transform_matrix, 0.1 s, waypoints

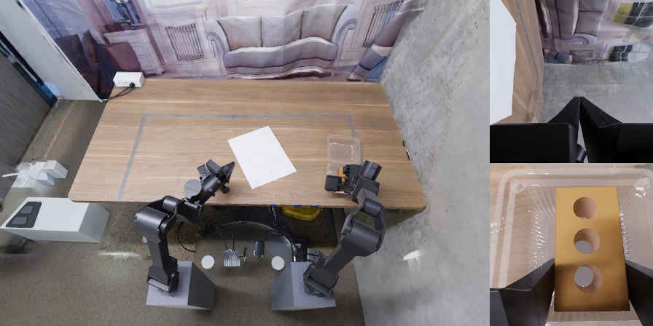R 373 -424 32, 55 -8 -83, -14 -99 0, 48. L 388 37 156, 74 -66 8, -2 9 100, 0. Camera -97 -13 977, 51 0 -86, 1 -100 0
right matrix: 0.824 -0.144 0.549 0.373 -0.118 -0.990 -0.082 -0.424 0.555 0.003 -0.832 0.032; gripper: 0.048
left matrix: 0.667 -0.024 0.745 0.388 0.743 0.093 -0.663 0.037 -0.054 0.995 0.080 0.156; gripper: 0.000

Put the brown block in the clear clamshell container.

right matrix: 0.827 -0.119 0.549 0.365 -0.102 -0.993 -0.061 -0.410 0.553 -0.005 -0.833 0.029; gripper: 0.005
left matrix: 0.669 -0.021 0.743 0.387 0.742 0.087 -0.665 0.036 -0.051 0.996 0.074 0.156
